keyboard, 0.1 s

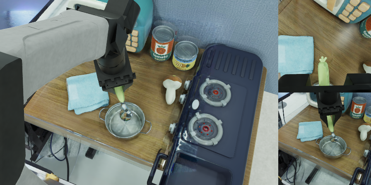R -51 520 334, -3 93 36, 97 -6 23, 17. Camera 603, 0 85 53, 100 0 0

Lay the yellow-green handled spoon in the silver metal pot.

> d1 s10 e3 x7
